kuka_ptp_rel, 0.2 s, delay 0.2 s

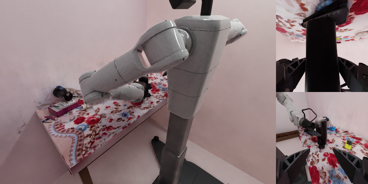R joints -14 13 -37 -102 56 -36 40, 269 -293 140, 46 80 -37, 87 -50 0, 69. L joints 36 -58 18 -99 125 15 -19, 368 -142 111, 47 -85 -25, 87 48 -2, 73. Camera -222 554 579, 59 -63 -51, -73 -68 -1

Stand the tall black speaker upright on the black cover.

R: GRIP(70.5)
L: PTP_REL {A1 0.05, A2 -0.03, A3 0.01, A4 0.02, A5 0.02, A6 -0.01, A7 0.00}
L: GRIP(31.9)
